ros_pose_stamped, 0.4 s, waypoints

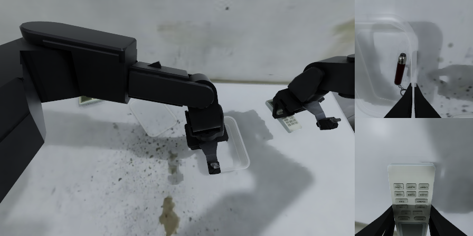R 483 -305 82, 0 -1 -100, -33 94 -1, 43. L 396 -66 47, 2 -20 -98, -12 97 -20, 2. Base. Camera 220 27 500, 50 -1 -86, 0 -100 1
right_pose: {position: {x: 0.4835, y: -0.3048, z: 0.0818}, orientation: {x: 0.168, y: -0.986, z: 0.005, w: 0.001}}
right_gripper: {position: 0.0430}
left_pose: {position: {x: 0.3956, y: -0.0655, z: 0.0475}, orientation: {x: -0.060, y: 0.993, z: -0.102, w: 0.005}}
left_gripper: {position: 0.0023}
base: {forward: 0.0000, left: 0.0000, turn_left: 0.000}

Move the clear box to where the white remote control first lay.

right_pose: {position: {x: 0.4835, y: -0.3048, z: 0.0818}, orientation: {x: 0.168, y: -0.986, z: 0.005, w: 0.000}}
right_gripper: {position: 0.0000}
left_pose: {position: {x: 0.4285, y: -0.0973, z: 0.0469}, orientation: {x: -0.113, y: 0.988, z: -0.100, w: 0.012}}
left_gripper: {position: 0.0000}
